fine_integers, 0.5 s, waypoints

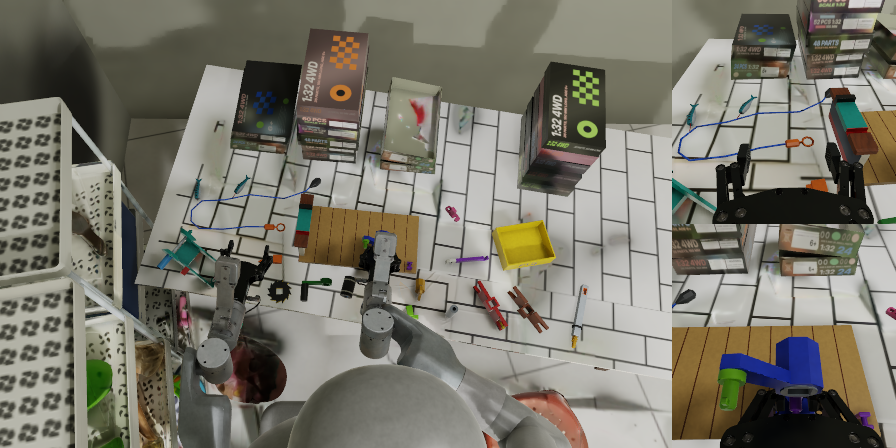R 492 -57 73, 87 -10 -48, -11 -99 1, 18. L 459 229 125, 96 -13 -27, -13 -99 0, 69. Camera 68 54 1236, 38 -1 -93, 2 -100 2
49216,-5719,7280,26490,-1334,15653,1782,45914,22919,12537,24325,-1596,18511,6940

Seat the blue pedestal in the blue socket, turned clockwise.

48542,-5863,7570,26809,-552,15814,3420,45914,22919,12537,24325,-1596,18511,6940
